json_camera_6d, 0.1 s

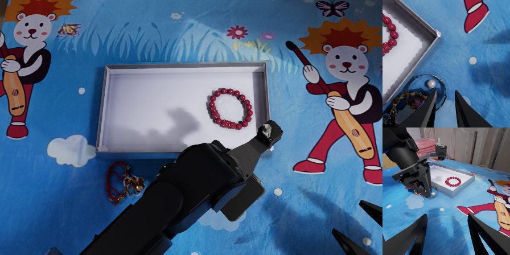R 224 130 572, -65 -57 50, 74 -62 24, 55. L 76 88 664, 34 17 92, 64 68 -36, 25. Camera 681, -5 -43 -90
{"right": {"position": [0.224, 0.130, 0.572], "rotation": [-0.173, -0.531, -0.829, 0.744, -0.623, 0.243], "gripper": 0.055}, "left": {"position": [0.076, 0.088, 0.664], "rotation": [0.690, -0.713, -0.122, 0.638, 0.680, -0.363], "gripper": 0.025}}

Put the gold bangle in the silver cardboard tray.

{"right": {"position": [0.223, 0.130, 0.572], "rotation": [-0.174, -0.531, -0.829, 0.743, -0.623, 0.244], "gripper": 0.057}, "left": {"position": [0.075, 0.094, 0.672], "rotation": [0.691, -0.712, -0.122, 0.637, 0.681, -0.362], "gripper": 0.025}}
